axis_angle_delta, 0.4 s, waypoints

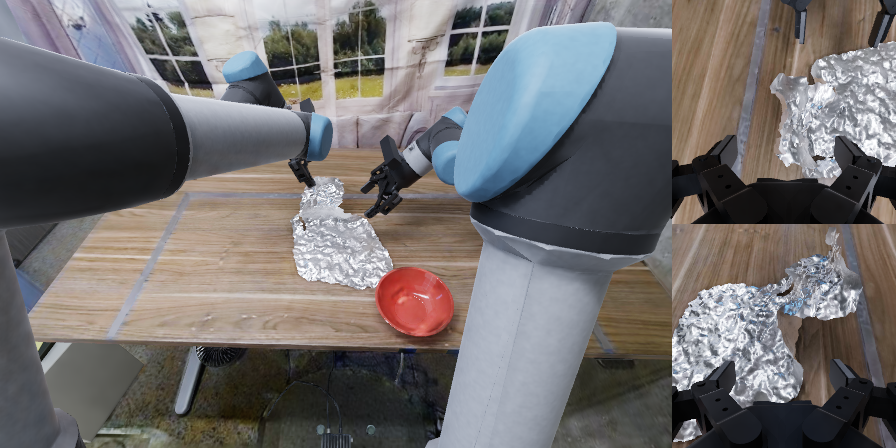R 630 -45 102, -4 65 -76, 100 6 1, 85. L 671 99 167, 13 -36 -92, -99 -15 -8, 85. Camera 31 22 658, 68 1 -73, 1 -100 0

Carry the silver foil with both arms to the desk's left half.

right position: 0.8 1.6 -2.0; rotation: 0.32 -0.55 0.77 7.3
left position: 0.0 0.0 0.0
